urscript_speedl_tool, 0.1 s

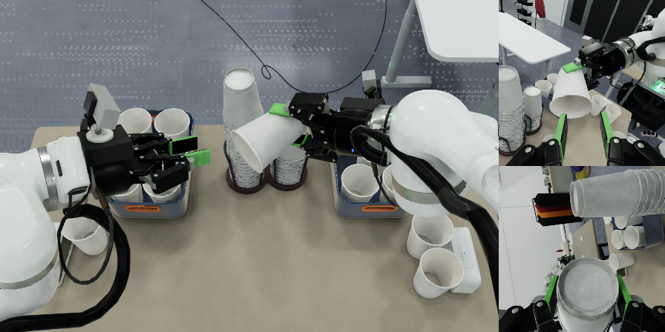R 44 667 527, -86 33 40, 28 94 -17, 69. L -92 603 427, 87 26 42, 49 -33 -81, 44. Camera 1058, -1 83 55, 100 2 0

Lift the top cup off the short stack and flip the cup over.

speedl(in_tool([-0.098, -0.038, -0.007, 0.17, 0.01, 1.10]), a=5) # right
rq_move(61) # right
speedl(in_tool([0.000, 0.000, 0.000, 0.00, 0.00, 0.00]), a=5) # left
rq_move(130) # left
